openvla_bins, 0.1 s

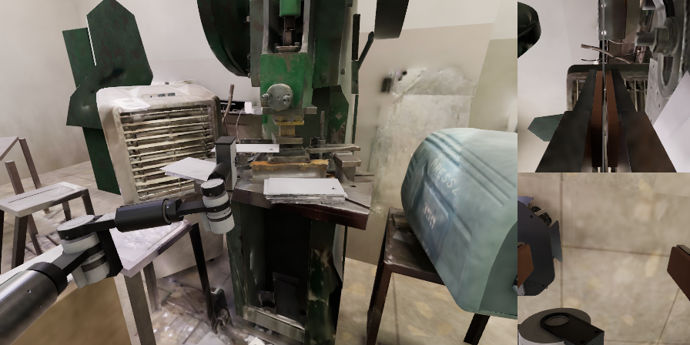R 544 188 70, 1 94 34, 94 10 -31, 74. L -84 -68 825, 6 -34 94, 0 94 34, 1. Base. Head 19 20. Camera 358, 0 -94 -35

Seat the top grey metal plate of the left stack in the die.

128 128 128 128 128 128 255 149 128 131 128 122 126 0 128 128 128 128 128
